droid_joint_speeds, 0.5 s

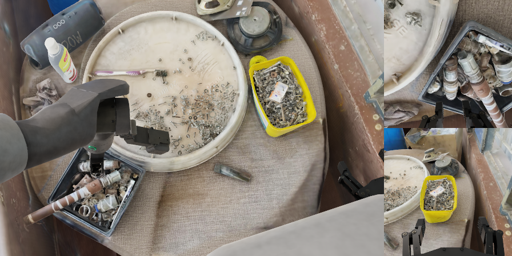R joints -84 10 7 -136 11 -18 -2, 212 -267 222, 95 1 -31, 1 -100 0, 72. L joints -98 23 137 -95 -41 49 -37, 392 207 88, 5 25 -97, -98 18 -1, 27. Camera 124 73 915, 32 -9 -94, -28 -96 0

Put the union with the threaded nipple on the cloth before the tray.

[0.00, 0.00, 0.00, 0.00, 0.00, 0.00, 0.00, 0.00, 0.13, 0.04, -0.09, 0.05, 0.20, 0.03, -0.10, 0.63]
